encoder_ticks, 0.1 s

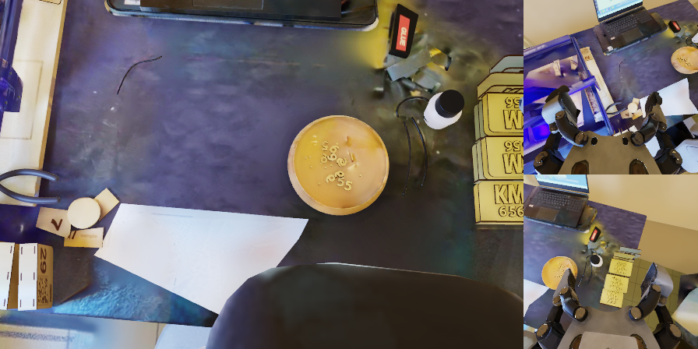R joints -85 -37 108 -125 -29 3 66, 460 -335 274, 78 25 -57, 29 -96 -2, 120. L joints 104 -52 -145 -122 11 -32 -77, 358 440 311, 77 -32 -56, -40 -92 -2, 120. Camera 176 38 991, 19 2 -98, 8 -100 0
1078,1623,3277,630,1720,2085,2797,120,3228,1457,397,664,2170,1687,1168,120

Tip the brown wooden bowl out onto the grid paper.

1119,1626,3207,632,1725,2088,2775,120,3228,1457,397,664,2170,1687,1168,120
